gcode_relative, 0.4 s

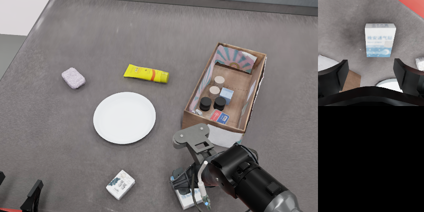R 267 -118 87, 32 15 -94, -46 89 -2, 85. L 198 282 125, 99 -10 -8, 10 99 6, 86. Camera 11 -50 704, 59 6 -81, 10 -99 0

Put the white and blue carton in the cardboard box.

T1 G91 G1 X-10.5 Y3.9 Z-9.3 A0.0 B0.2 C0.7 S85.8
